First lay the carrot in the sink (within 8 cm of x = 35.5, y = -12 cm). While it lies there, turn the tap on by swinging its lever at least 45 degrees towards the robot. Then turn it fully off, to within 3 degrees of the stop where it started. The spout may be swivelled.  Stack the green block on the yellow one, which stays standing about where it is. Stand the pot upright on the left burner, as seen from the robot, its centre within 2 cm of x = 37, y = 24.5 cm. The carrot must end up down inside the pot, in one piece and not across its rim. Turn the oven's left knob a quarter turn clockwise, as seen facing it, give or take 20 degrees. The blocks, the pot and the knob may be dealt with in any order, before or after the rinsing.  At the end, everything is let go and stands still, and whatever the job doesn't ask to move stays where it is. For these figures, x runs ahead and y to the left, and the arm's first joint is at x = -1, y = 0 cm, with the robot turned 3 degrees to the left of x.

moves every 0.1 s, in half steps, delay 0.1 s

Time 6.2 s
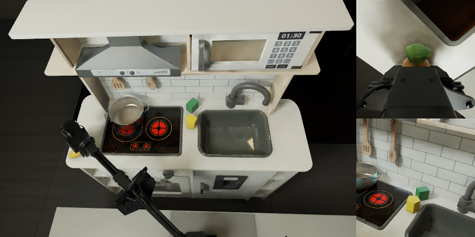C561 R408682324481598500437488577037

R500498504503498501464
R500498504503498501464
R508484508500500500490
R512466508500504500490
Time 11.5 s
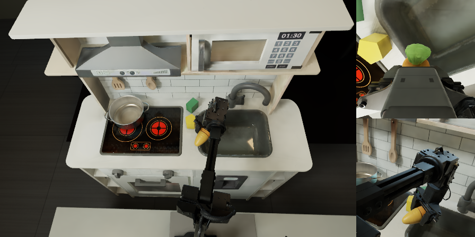C561 R512675331479598494418486556037

R552526515
R549530514501496497490
R556534519504492498490
R568542521
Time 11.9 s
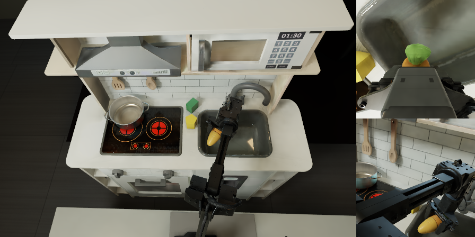C561 R523680334479598493417486553037

R548532514
R537534510501496497490
R533538512503494497490
R531540511
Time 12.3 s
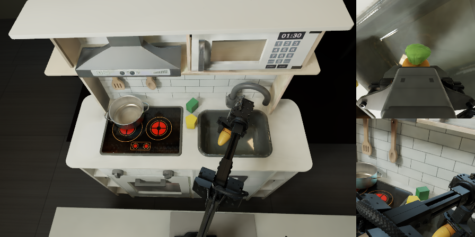C561 R531687336479597493416485552037

R527534508
R518520507503496497490
R511516504503496497490
R506518504
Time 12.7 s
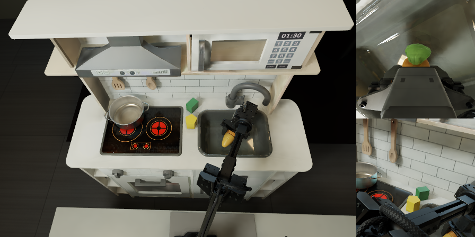C561 R535692337479597493416485552037

R504520500
R504518500
R504518500
R503522497499496498490
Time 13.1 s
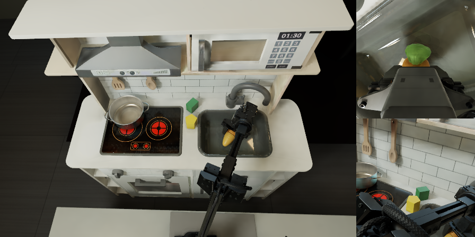C561 R535694339480598496416485551037

R501520497
R504514498
R504508500
R504506498
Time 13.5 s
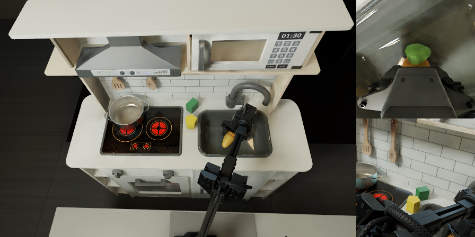C561 R535696338480598495415485551037

R504504500
R503504501
R503506501
R502506499
hold
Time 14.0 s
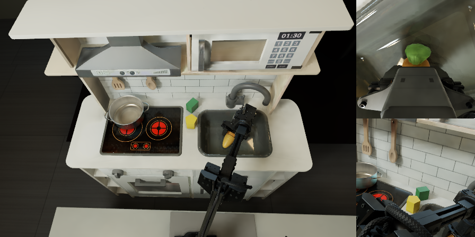C561 R535697338480598495415485550037

hold
R502502499498500501515
R500502500500500500515
R500500500500500500513
hold
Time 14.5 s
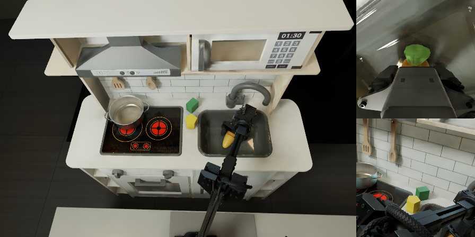C561 R536697338481598495415486550050

hold
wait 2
R507464501500502500500
R513426505503502497500
R515420515518498492473
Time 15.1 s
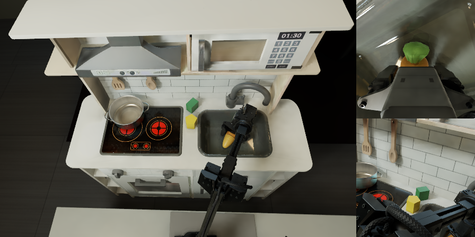C561 R536695338480598493415486550050

R515424524535492489473
R511444521538490488485
R507464521538490486500
R506468519536490487500
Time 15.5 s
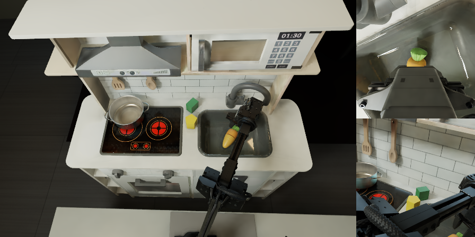C561 R539683342488599513411484542024

R507472517534490488500
R508468518538490486500
R508466518538490486500
R506468519536492487500
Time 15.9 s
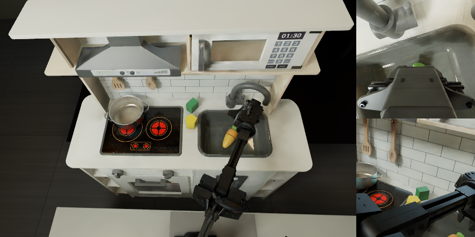C561 R541679346496593536406485530024

R508466518536492487500
R508470518536490487500
R508468518536492487500
R507470517536492487500
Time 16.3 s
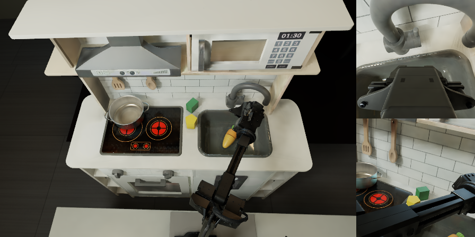C561 R543674351502581558402489518024

R510468518536492489500
R511478519535492489500
R512488523532492488500
R506492530527494491500
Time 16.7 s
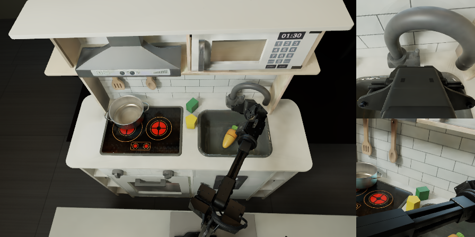C561 R545669356503563577400496508024

R502490534521496493500
R501494532515496496500
R498498525512496497500
R498500520508498499500
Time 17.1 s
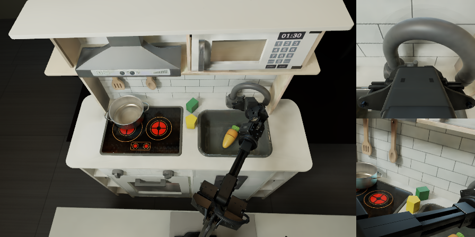C561 R547669360503553585400500504024

R497502519
R496504517
R493504518
R492502521
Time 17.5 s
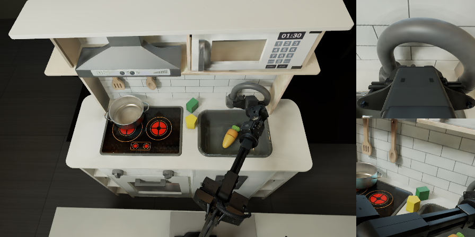C561 R547671363503552586400500504024

R492502521
R495500513
R492500508
R493496505
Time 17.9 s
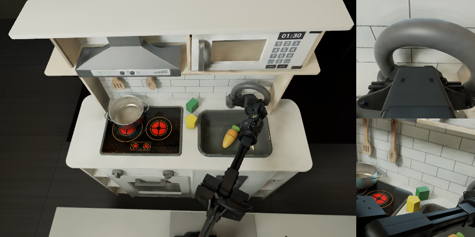C561 R547672365503551586400501503024

R493494505
R494496507
R493494505
R495494504
R498496501
hold
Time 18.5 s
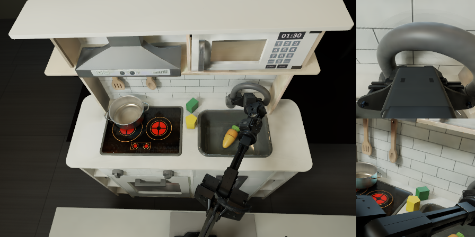C561 R547671366503551586400501503024

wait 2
R498502501500500500495
R500500500500500500495
R500500500500500500495
R500500500500500500495
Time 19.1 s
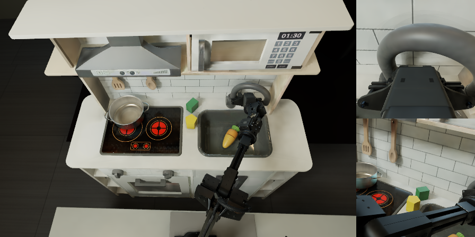C561 R547671366503551586400501503019

R500502500500500500495
R500500500500500500495
R500500500500500500495
R500500500500500500495
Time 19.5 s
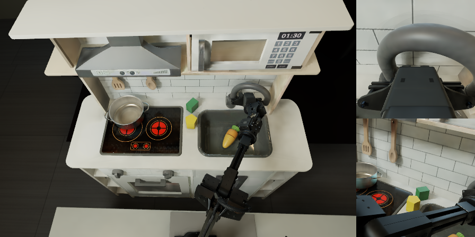C561 R547671366503551586400501503012

R500502500500500500495
R498500501500500500495
R502502499500500500495
R502500499500500500495
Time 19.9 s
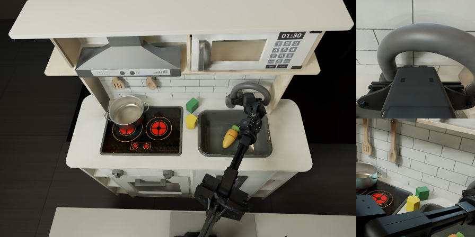C561 R547671366503551586400501503008

R503500486507502501508
R504498470515502500500
R506496469519504498500
R497500468517498499500
